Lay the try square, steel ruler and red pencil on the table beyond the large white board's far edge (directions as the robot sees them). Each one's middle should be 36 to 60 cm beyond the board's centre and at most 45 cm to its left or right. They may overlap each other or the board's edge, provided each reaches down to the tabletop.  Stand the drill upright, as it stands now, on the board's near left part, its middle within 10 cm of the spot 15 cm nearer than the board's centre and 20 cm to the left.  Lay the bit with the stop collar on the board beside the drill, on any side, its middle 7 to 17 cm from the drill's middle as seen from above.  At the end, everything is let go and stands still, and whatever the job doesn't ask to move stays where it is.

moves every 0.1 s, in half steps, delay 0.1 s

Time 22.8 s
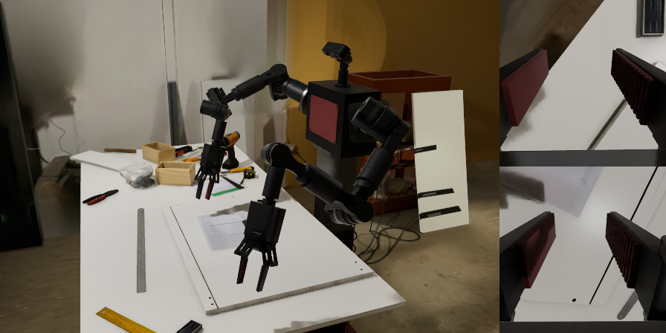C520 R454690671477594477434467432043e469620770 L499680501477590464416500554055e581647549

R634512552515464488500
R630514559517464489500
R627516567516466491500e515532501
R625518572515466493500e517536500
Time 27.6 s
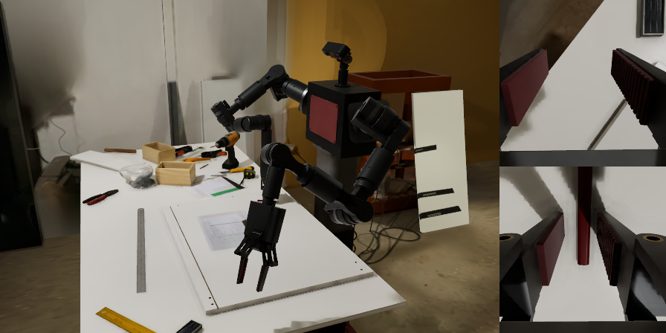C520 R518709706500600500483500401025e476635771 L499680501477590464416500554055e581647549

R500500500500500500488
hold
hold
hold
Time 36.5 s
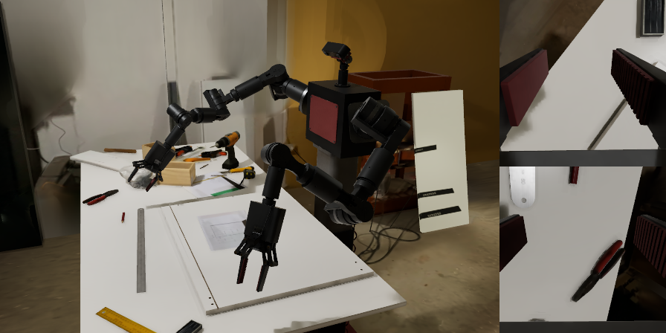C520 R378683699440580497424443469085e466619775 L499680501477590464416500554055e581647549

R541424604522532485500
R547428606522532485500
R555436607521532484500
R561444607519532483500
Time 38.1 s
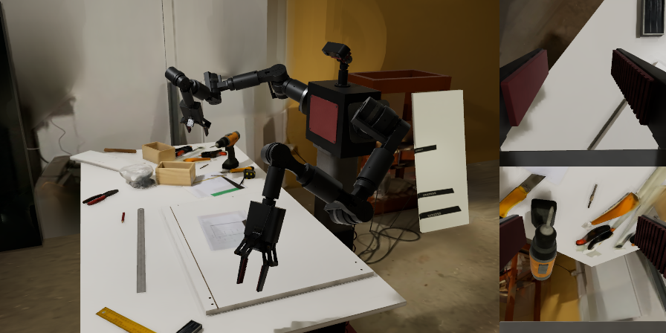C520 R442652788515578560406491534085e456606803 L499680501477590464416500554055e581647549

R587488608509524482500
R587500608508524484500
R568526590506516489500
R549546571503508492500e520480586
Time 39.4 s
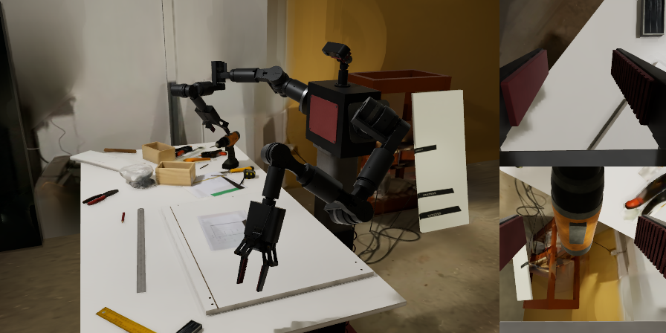C520 R465662817536572559414500551085e461597837 L499680501477590464416500554055e581647549

R544556560502510501500
R535550555
R527542544
R520530528
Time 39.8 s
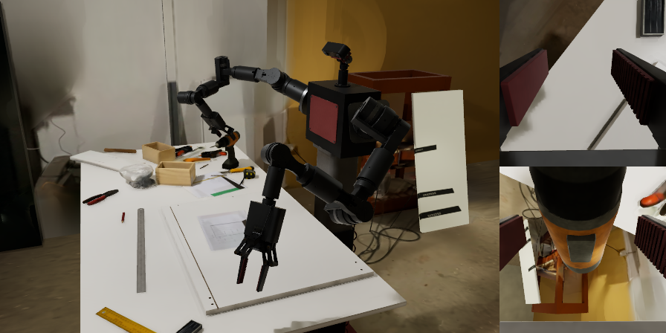C520 R473673828538572558417499556085e466592847 L499680501477590464416500554055e581647549

R514520520
R505510510
R501502503
hold
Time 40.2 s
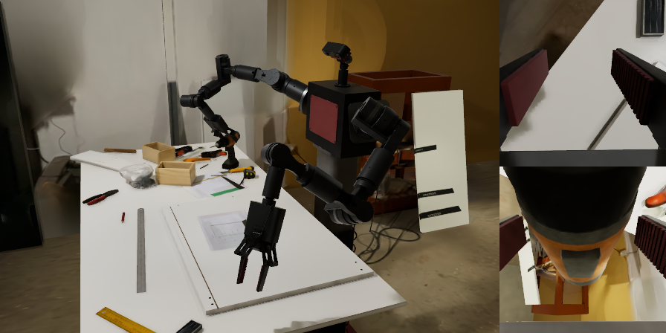C520 R475676831538572558417499556085e467590849 L499680501477590464416500554055e581647549

hold
R500500500500500500460
R500500500500500500460
R500500500500500500460
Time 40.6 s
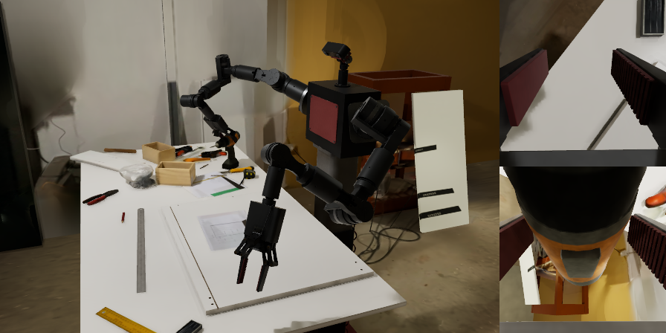C520 R475676831538572558417499556067e467590849 L499680501477590464416500554055e581647549

R500500500500500500460
R500500500500500500460
R500500500500500500460
R500488500
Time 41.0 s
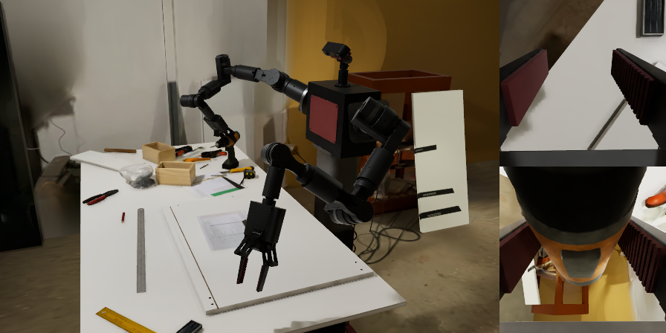C520 R475676831538572558417499556058e467590849 L499680501477590464416500554055e581647549

R500476500
R499450502
R501430503
R499436502
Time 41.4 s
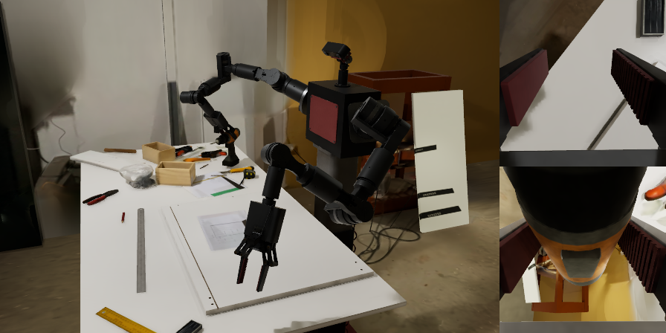C520 R475669831539572558417500556058e467587850 L499680501477590464416500554055e581647549

R499450502
R500472500
R500490500
hold
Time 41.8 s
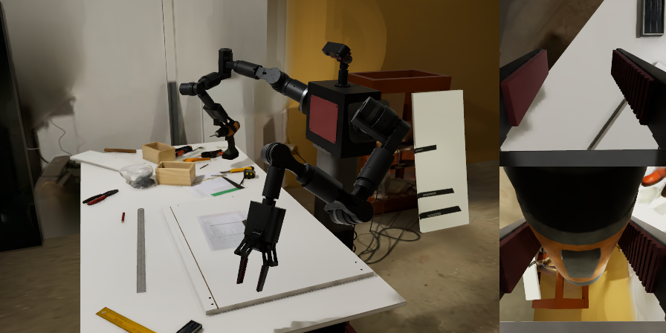C520 R475661831539572558417500556058e468583850 L499680501477590464416500554055e581647549

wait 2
R509486480500502500490
R517474457500504500490
R530482417498512499490
R540490387498522499490
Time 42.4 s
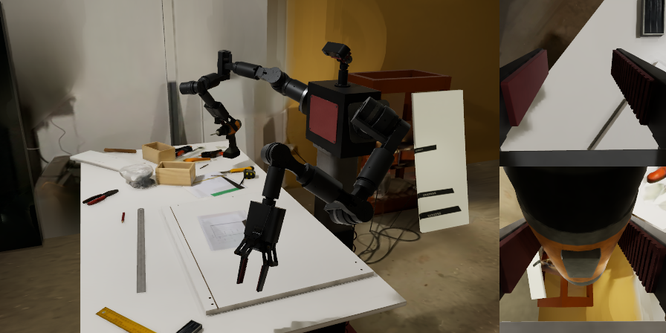C520 R478658825540572557420498560058e466587847 L499680501477590464416500554055e581647549

R545496376495524496490
R546496376495524496490
R546496376497524497490
R546496378497524497490
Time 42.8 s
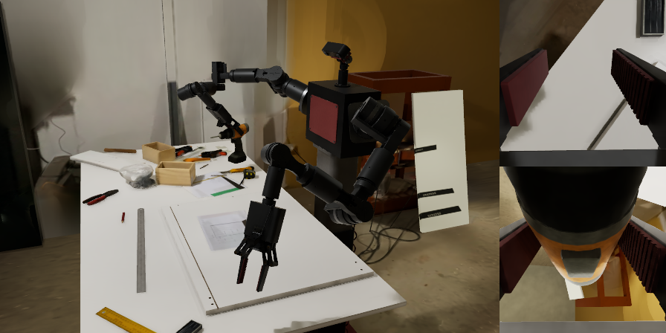C520 R487657799551572547434498575058e460599833 L499680501477590464416500554055e581647549

R548496379497524497490e487524429
R548496377496524499490e489520430
R546496376498526499490
R546496378498526499490
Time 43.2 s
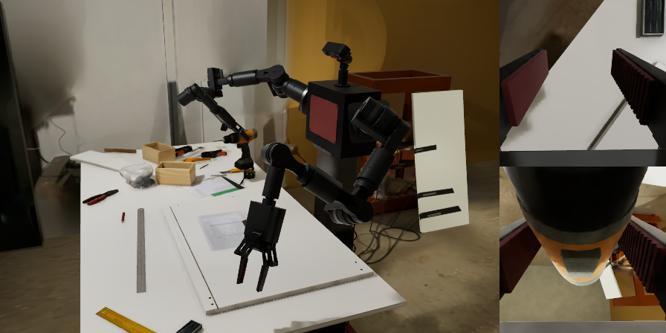C520 R498656771560572533454498589058e457606816 L499680501477590464416500554055e581647549

R548496379496526499490
R548496377497526497490
R548496379499526497490e508530431
R548496377498526499490
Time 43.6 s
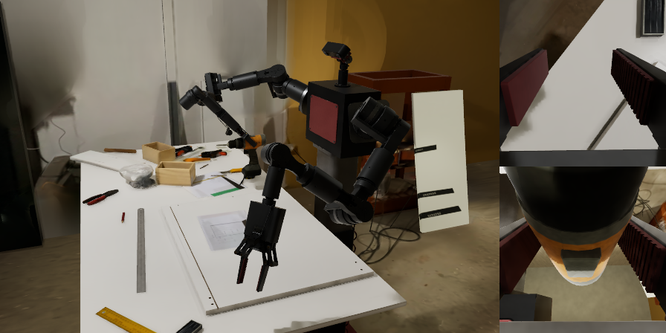C520 R507656745566572520474497596058e457610803 L499680501477590464416500554055e581647549

R548498377496524499490
R548496377496526499490
R548496377498526499490
R548498377496526499490e521524435
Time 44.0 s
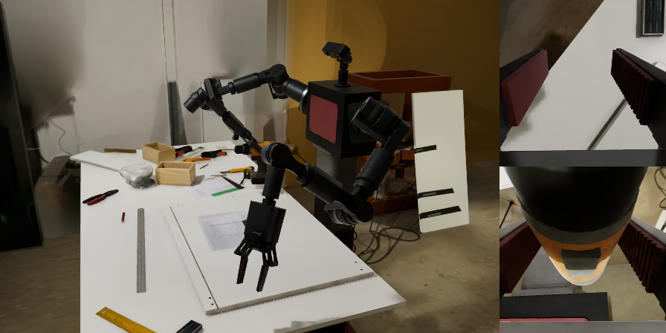C520 R517656720568573506494498600058e460615789 L499680501477590464416500554055e581647549

R548498377496526499490e525528437
R548498377496526499490
R550498378498526499490
R550498378498526499490
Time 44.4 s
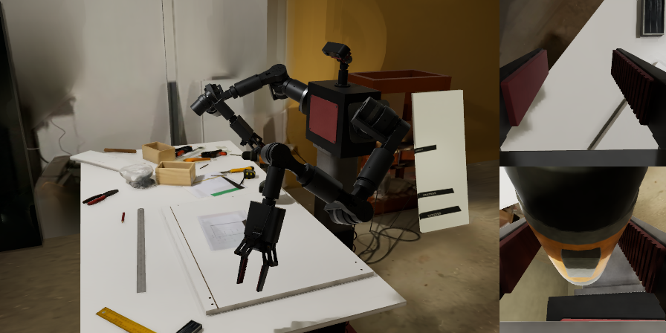C520 R525657697568573493512498599058e464618778 L499680501477590464416500554055e581647549

R550498378498526499490
R548498377498526499490e538516435
R548498377496526499490e544518435
R551498376496528499490
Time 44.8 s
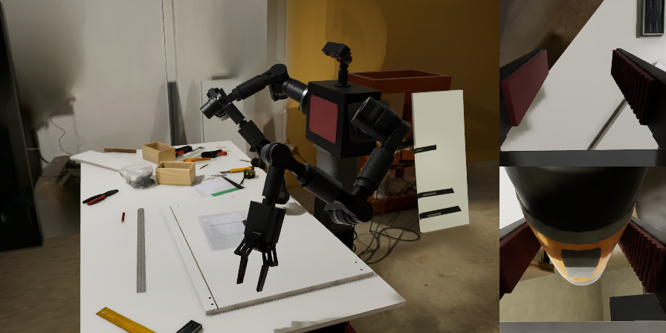C520 R534658672565573479533498594058e471619765 L499680501477590464416500554055e581647549

R550498378498528499490
R550498378497526501490
R552498378496526501490
R552498378496526499490e566502434
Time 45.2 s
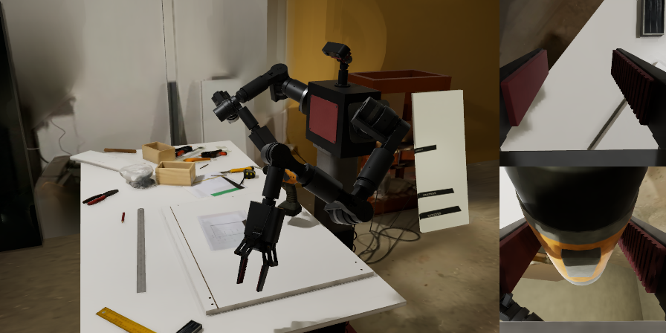C520 R544659643557573463555499584058e482619751 L499680501477590464416500554055e581647549

R550498378498526499490e574496431
R553498377498526499490
R553498377498526499490
R552498378498526499490
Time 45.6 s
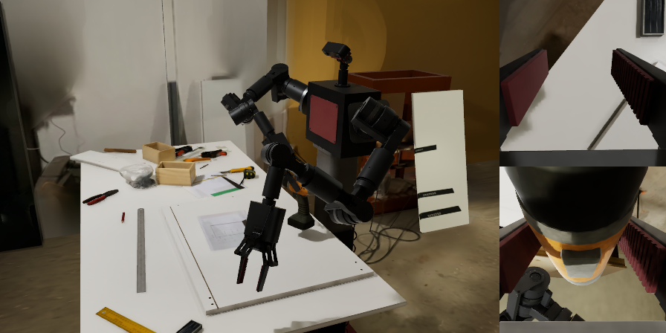C520 R553660618548573452571499570058e496617738 L499680501477590464416500554055e581647549

R547514400497520501490
R540528419497514501490
R528536446498508499490
R518534466499506497490
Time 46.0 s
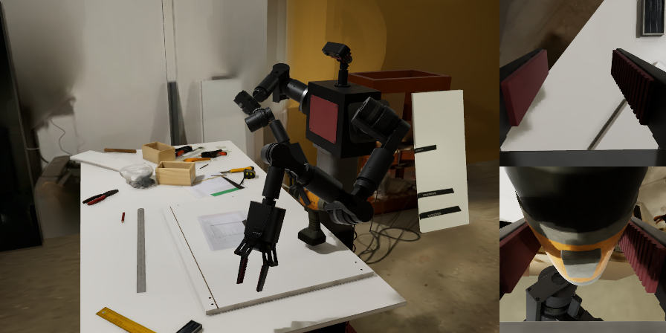C520 R559665602542574447578501562058e509612729 L499680501477590464416500554055e581647549

R511524481
R507516487
R505504491
R502496494e496490499
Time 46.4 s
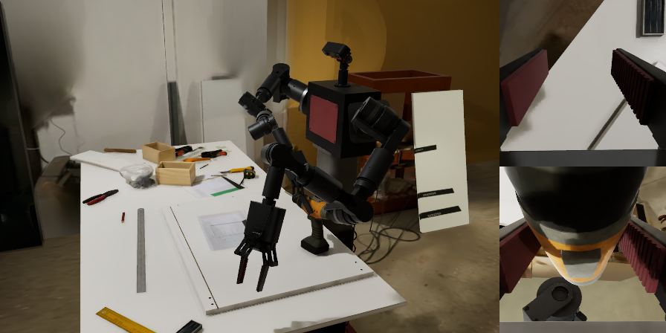C520 R561671599541573446580500561058e514612728 L499680501477590464416500554055e581647549

R502494494e494490500
R501494496
R499494496
R501494496
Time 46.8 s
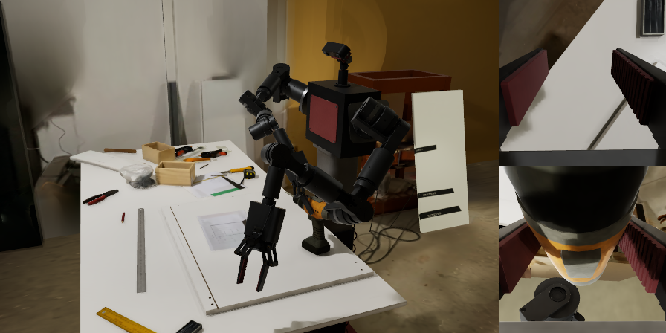C520 R561671599542573446579500561058e514611728 L499680501477590464416500554055e581647549

R501496496
hold
hold
hold
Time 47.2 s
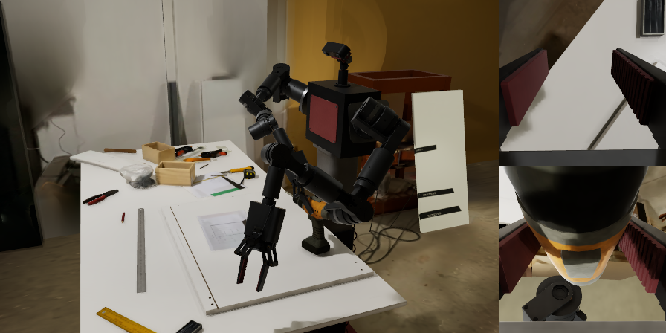C520 R561670598541573446580500560058e514611728 L499680501477590464416500554055e581647549

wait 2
R500502500
R500504500
R500506500
R500506500
R499506502
R500506500
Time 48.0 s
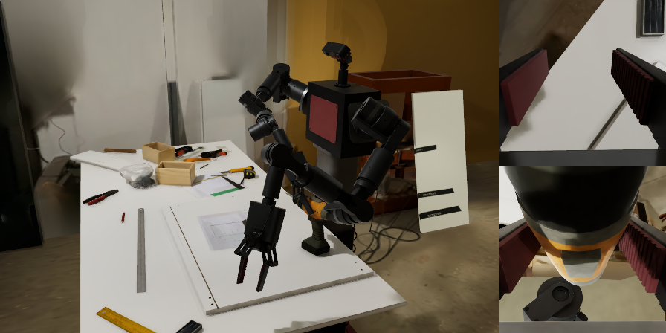C520 R561671598541573445580500560058e513611728 L499680501477590464416500554055e581647549

R500506500e496490501
R500506500e494490500
R499506502
R497506501
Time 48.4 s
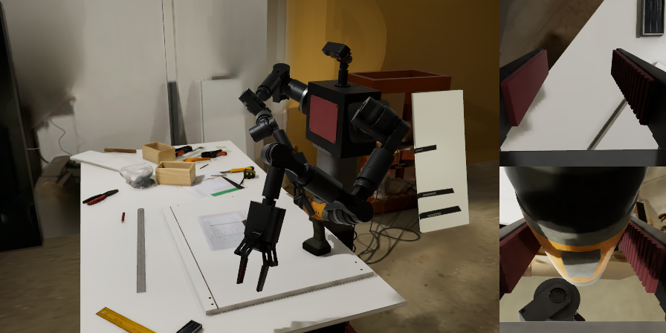C520 R562672598542573445579500561058e513611728 L499680501477590464416500554055e581647549

R497506501
R499506502
R499506502
R497508501
R497510501
R500510500
R497508501
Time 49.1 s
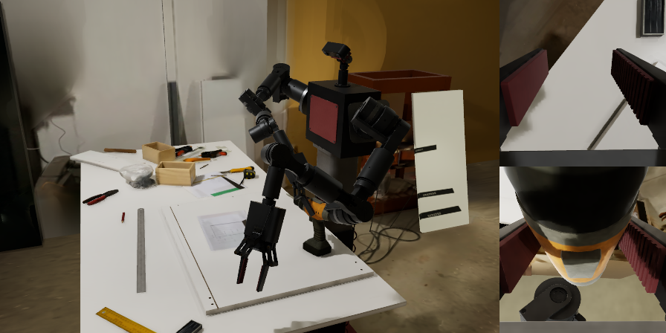C520 R562672598542572445580500561058e513611728 L499680501477590464416500554055e581647549

R500500500
hold
hold
R497504501
